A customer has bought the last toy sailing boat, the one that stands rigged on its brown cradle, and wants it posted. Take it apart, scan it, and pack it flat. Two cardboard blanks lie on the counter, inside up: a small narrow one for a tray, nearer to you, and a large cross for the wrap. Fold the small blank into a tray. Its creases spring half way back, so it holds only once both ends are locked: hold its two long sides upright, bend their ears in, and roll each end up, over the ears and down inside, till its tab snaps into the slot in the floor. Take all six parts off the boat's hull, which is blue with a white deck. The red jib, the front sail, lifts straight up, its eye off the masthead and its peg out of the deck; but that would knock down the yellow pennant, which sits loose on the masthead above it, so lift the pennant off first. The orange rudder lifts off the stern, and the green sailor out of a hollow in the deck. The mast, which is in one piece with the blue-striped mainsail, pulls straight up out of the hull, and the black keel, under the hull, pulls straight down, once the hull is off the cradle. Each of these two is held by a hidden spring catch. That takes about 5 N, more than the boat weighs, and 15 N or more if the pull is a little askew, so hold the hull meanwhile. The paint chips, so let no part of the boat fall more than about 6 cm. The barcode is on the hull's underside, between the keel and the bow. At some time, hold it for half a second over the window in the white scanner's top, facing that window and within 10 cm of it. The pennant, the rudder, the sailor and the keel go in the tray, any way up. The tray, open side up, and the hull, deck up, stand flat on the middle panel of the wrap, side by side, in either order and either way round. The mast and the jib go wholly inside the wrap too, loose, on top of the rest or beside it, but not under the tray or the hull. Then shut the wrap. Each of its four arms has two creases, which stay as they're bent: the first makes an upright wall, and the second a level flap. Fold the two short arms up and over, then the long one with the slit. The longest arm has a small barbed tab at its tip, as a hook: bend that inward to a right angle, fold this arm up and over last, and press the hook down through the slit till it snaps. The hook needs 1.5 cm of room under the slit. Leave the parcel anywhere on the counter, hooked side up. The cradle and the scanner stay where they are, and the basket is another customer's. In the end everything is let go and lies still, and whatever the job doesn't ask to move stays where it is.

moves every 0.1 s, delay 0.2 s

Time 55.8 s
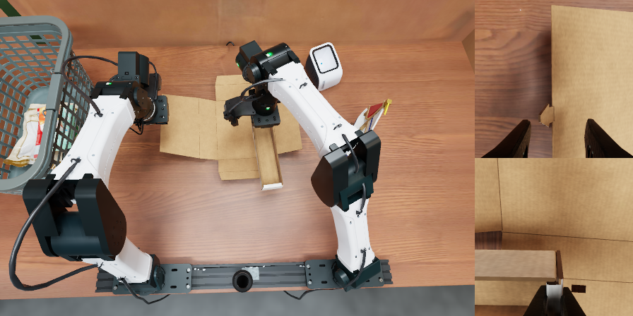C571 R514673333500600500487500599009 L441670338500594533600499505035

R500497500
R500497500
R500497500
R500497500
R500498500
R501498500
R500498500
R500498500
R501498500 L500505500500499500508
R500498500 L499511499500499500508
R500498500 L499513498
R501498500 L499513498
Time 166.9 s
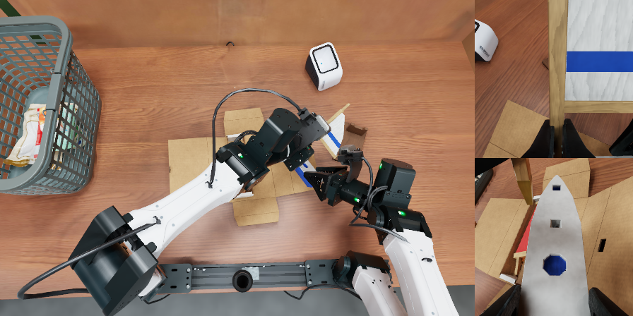C571 R542667296431550553572556541044 L542651313573554542550500414007

L469472491500494501493
L463487491495489504493
L457506494489484508493
L452525500482476511493
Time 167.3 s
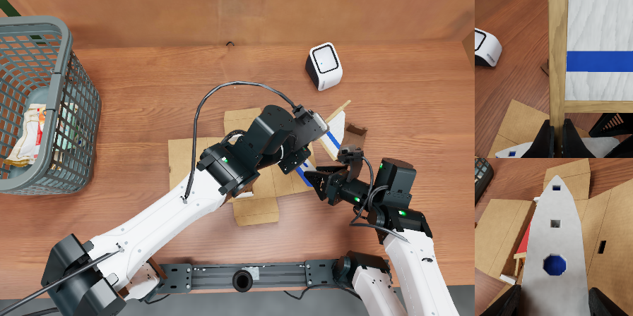C571 R542667296431549553572555542044 L536637307573553542550499413007

L449532505479471513493
L447533507478466514493
L445531508478464515493
R499493503504500500490 L445524510479463514493
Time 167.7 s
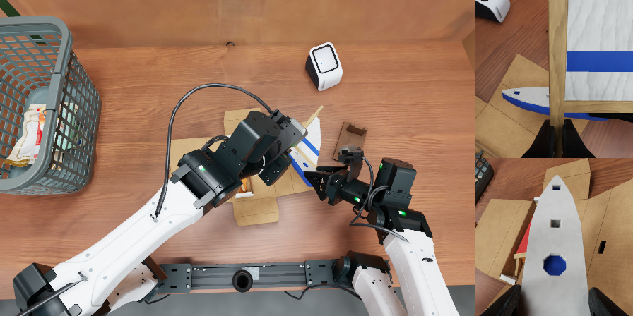C571 R542667296431549553572555542044 L522641301561569539563488423007

R500487507507501499490 L446517512481463513493
R488491507508507493490 L447516511482464513493
R477499506508512487490 L447520509481464514493
R473513503504520484490 L447524508480465516493
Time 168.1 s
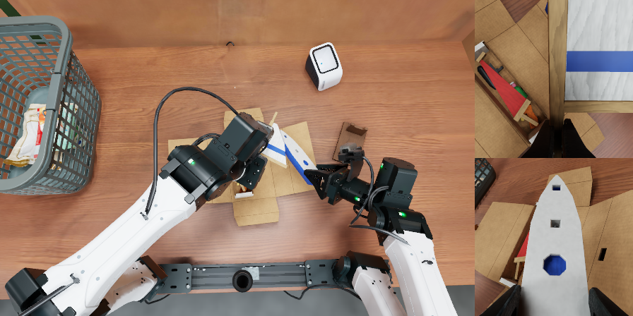C571 R541664298431547556572551546044 L505649297537587532585481451007

R481529505499530482490 L448527508479466517493
R489534511499537479490 L447528506479467517493
R496530517503541478490 L447527505479467517493
R501527521507542477490 L463519507487477514493
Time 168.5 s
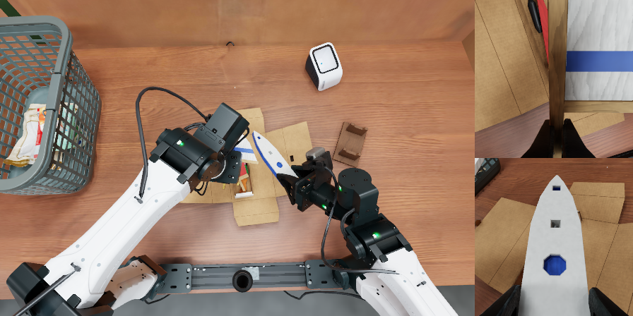C571 R523663294437549561578534553044 L488655293517597516598485485007

R501515523512541478490 L480513510494487510493
R503505525516535485490 L489508510498494508493
R505503524517530491490 L489507509499496508493
R513510519513523495490 L489508509498496508493
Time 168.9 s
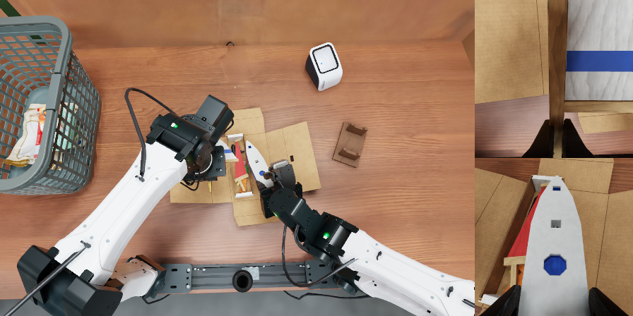C571 R514677294468563570594510534044 L480658293508600505599491507007

R515515515510517497490 L489508508498497508493
R515507511508513499490 L490507507499498508493
R518507506505510497490 L492504505500499506493
R518505503504508496490 L495501504501499503493
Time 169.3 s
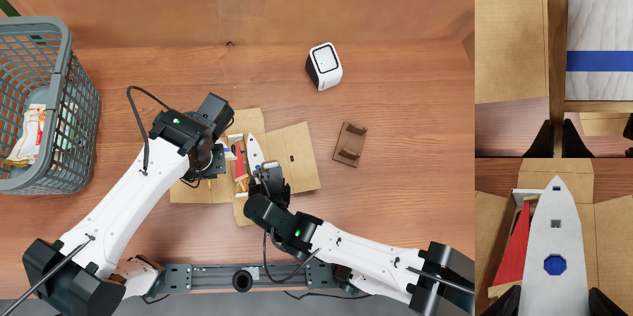C571 R512681299481557580598504520044 L479659294505600503599495510007

R517504503504507496490 L497500502
R517505502504507496490
R517505502503507496490
R515504502503506496490
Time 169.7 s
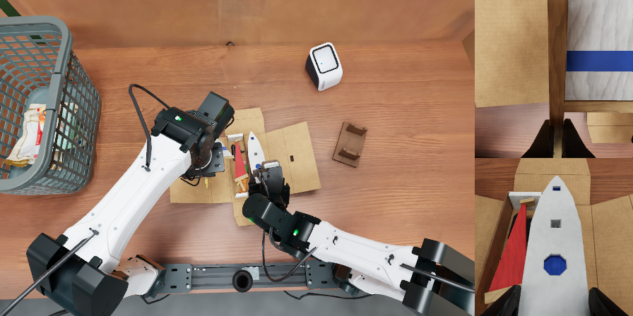C571 R512681299483556581598504518044 L477660295501600504599498511007

R510500503503505498490
R507500502502503498490
R503499501
hold
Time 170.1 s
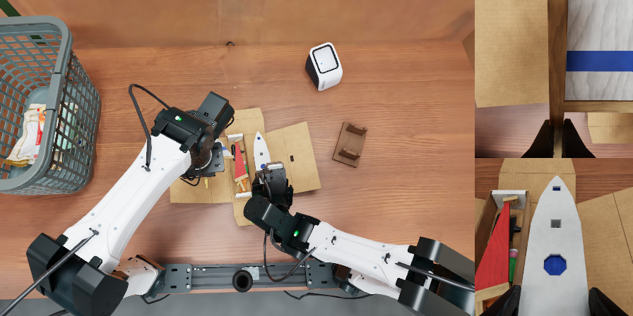C571 R516682300488555583599501513044 L477660295501600504599498511007

hold
hold
hold
R500506499500499501490
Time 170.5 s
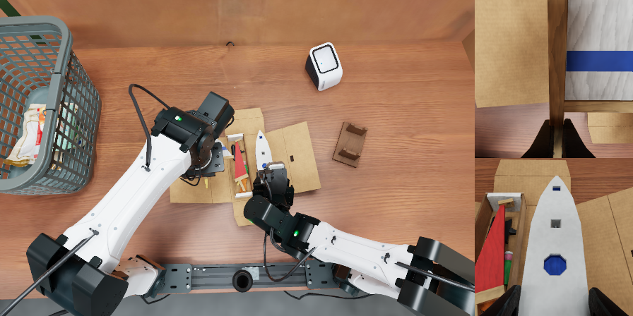C571 R517682300490554584599500512044 L477660295501600504599498511007

R501512499501499501490
R502517498
R503518498
R501515499
R500513499
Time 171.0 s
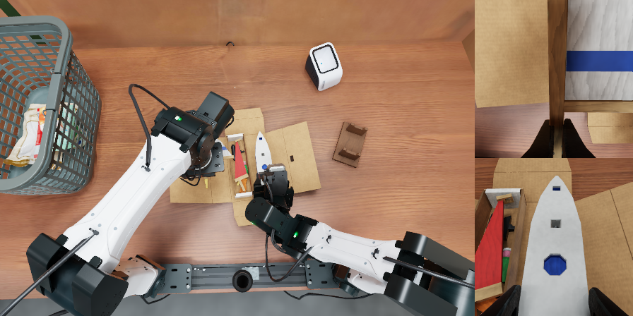C571 R517685300489553584599502512044 L477660295501600504599498511007

R501511499
R501510499
R500509500
R500510500
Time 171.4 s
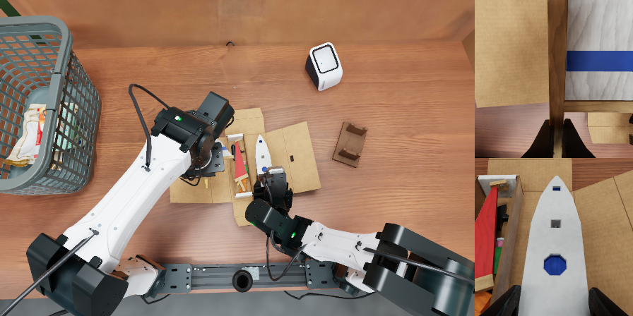C571 R517690300489553584599502512044 L477660295501600504599498511007

R500507499
R501504499
R501502499
R500502499
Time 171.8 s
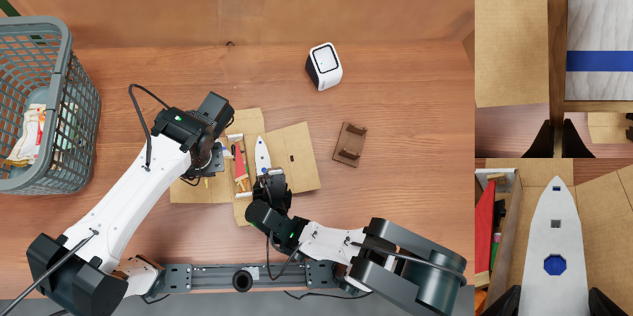C571 R517692300489553584599502512044 L477660295501600504599498511007

R500502499
R500502499
R500502499
hold
R500502499
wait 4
R500501499500499500514
R500501499500499500510
R500501500499499500509
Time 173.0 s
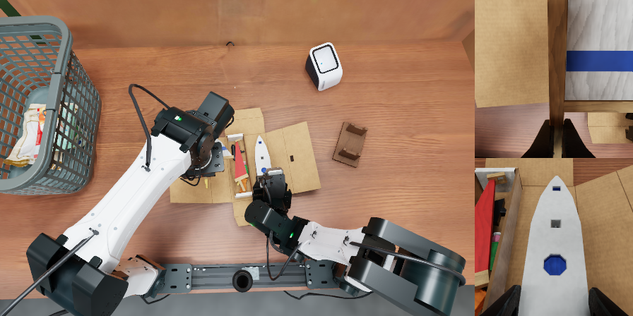C571 R517692300489552584599501512044 L477660295501600504599498511007

R498499501
R498499501
R498498501
R499498501
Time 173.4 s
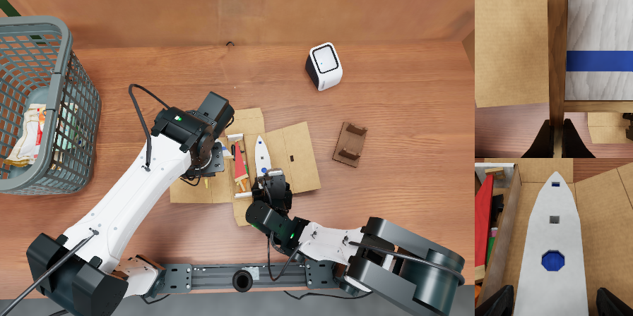C571 R517693299489553584599500513054 L477660295501600504599498511007

R499498501
R500490494
R501482486
R499472481502501503500
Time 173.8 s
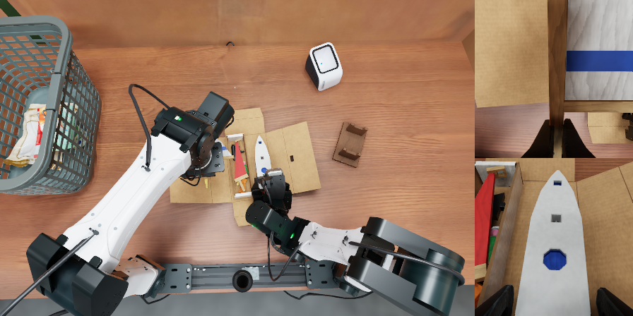C571 R517693299488553584599500514054 L477660295501600504599498511007

R498467481504502505500
R497467483503498503500
R493466485503493500500
R489470488502489497500
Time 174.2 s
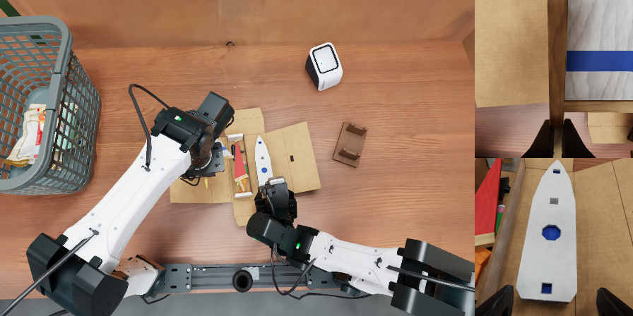C571 R520689291489558581598494518054 L477660295501600504599498511007

R487476490500485494500
R487482491499482491500 L512507502
R486485490498479489500 L524514503
R485485487496473484500 L533519505
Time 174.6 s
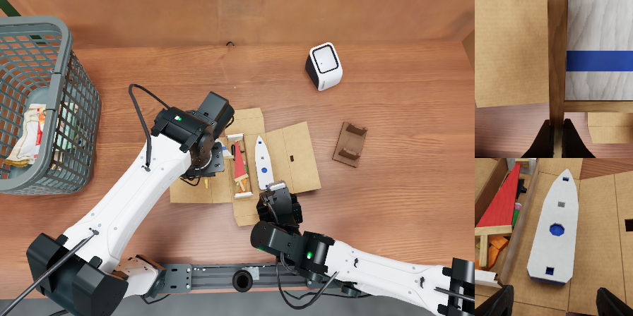C571 R520683287485559580596490526054 L477660295501600504599498511007

R484485485495467480500 L538520505
R482483484495463479500 L538518505
R481484483494461478500 L538517506
R482485483494461477500 L538516507503499499493
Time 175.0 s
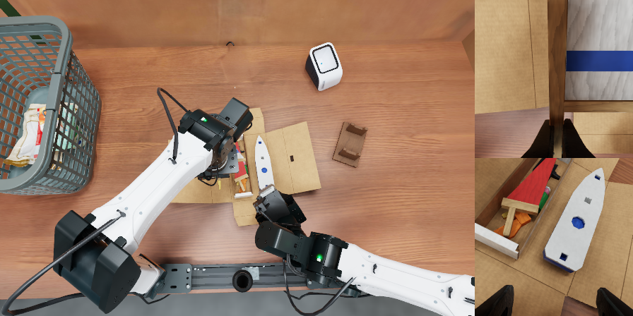C571 R519681282477566571584476549054 L484666295500600501599500510007

R482485482494460478500 L537516507503499499493
R483486484494463480500 L530518506503499499493
R485488484494465481500 L523520506503498499493
R487491487495469484500 L513521504
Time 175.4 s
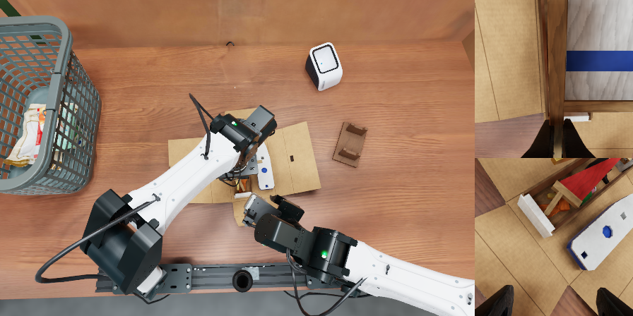C571 R516678276472580553546463580054 L497674297501600501600499510007

R488491489495473486500 L507522501
R489495490496476487500 L502518497
R489497490496477488500 L500513496
R491508492497481491500 L500510497
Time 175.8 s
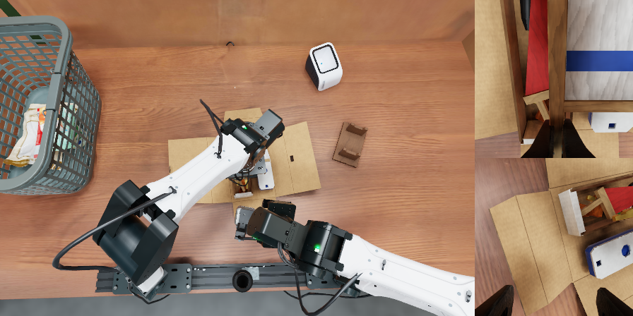C571 R514677271476589539512462592054 L502680299503600503599497512007

R492516494497485494500 L501512497
R493513496498491497500 L500514497
R499510496498495498500 L500516496
R501506496498498499500 L500516496
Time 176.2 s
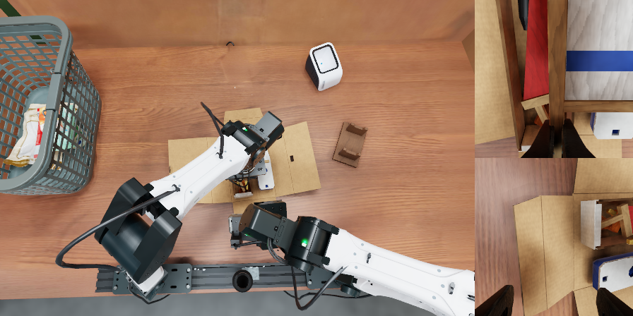C571 R512679270478592534494464593054 L502682299503600503599497512007

R501505497 L500515496
R501504498 L500512496
R501504498 L500509497
R500503498 L500507497
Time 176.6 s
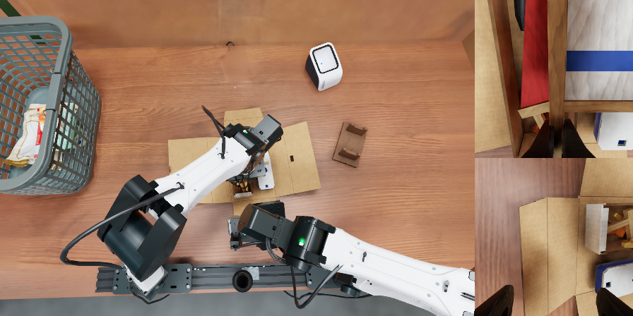C571 R512680270478592533490465593054 L502685299503600503599497512007

R500502498 L500506497
L500506497
L500506497
L499505497
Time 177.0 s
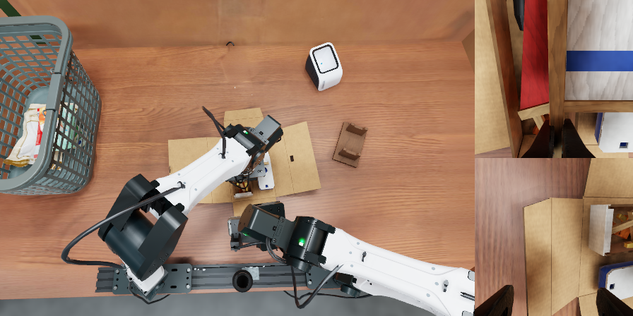C571 R512681269478592532490466593054 L502686299503600503599497512007

L499503499
hold
hold
hold
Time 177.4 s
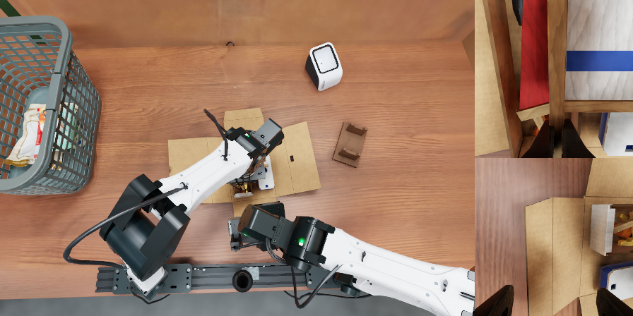C571 R512681269478592531489466593054 L502687298501600503599498512007

hold
hold
L500500500500501500519
L500500500500500500519
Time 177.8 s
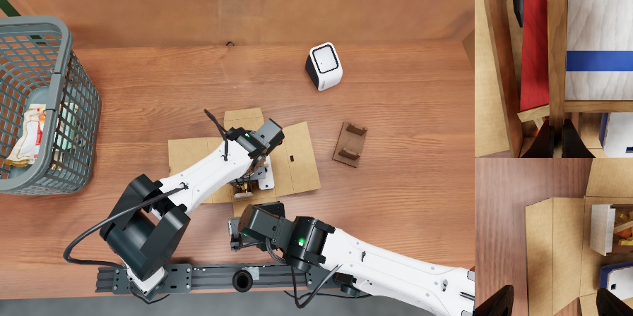C571 R512681269478592531489466593054 L501687298501600504599499512007

L500500500500500500514
hold
hold
hold
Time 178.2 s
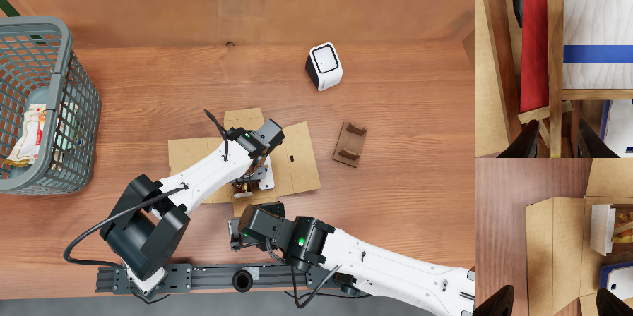C571 R512681269478592531489466593054 L502687298501600504599499512025

hold
hold
L500491500
L500481500
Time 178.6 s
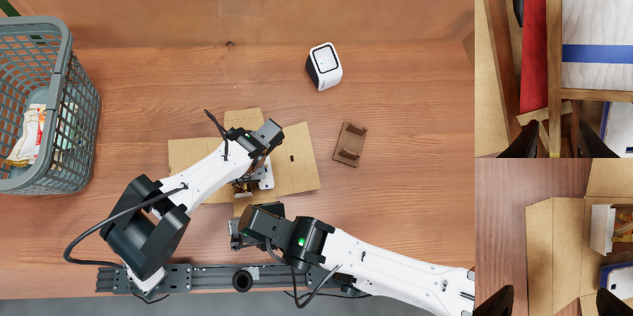C571 R512681269478592531489466593054 L502687298501600504599499512025

L501471504501503498500
L504462512504506495500
L505465525508515490500
L505468534511524486500
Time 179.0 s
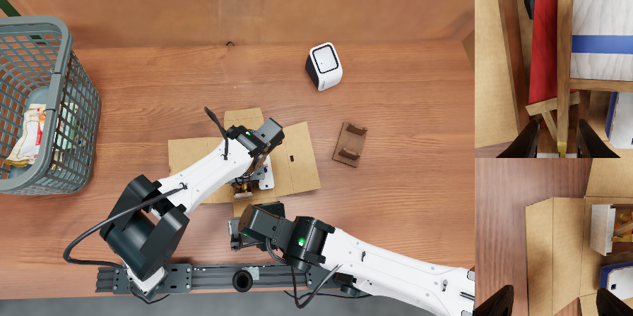C571 R512681269478592531489466593054 L501685297499600501599501511025

L503470544513532482500
L503470548515538480500
L504470547515543479500
L505470546516546479500
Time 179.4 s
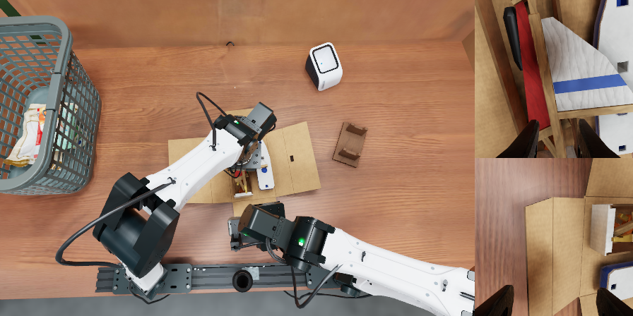C571 R512681269478592531489466593054 L500682308510599509599491492025

L508471546516548478500
L509476546516548479500
L509482544516549479500
L510482543517549478500
